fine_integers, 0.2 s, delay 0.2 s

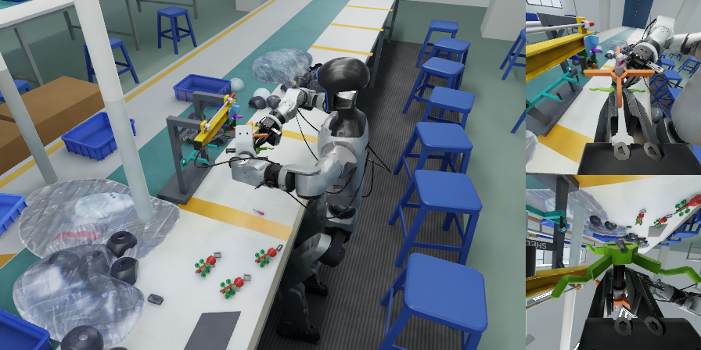R 264 47 240, 45 81 -37, -89 42 -16, 14. L 258 102 271, 19 -96 -23, -97 -21 9, 6. Camera -34 966 893, 22 -75 -63, -96 -28 0
26445,4746,24028,-11572,16307,5869,1407,25757,10193,27134,15734,-11780,11552,568

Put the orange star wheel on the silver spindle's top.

26427,4753,24027,-11565,16298,5887,0,25681,10098,26829,15780,-11754,11460,0
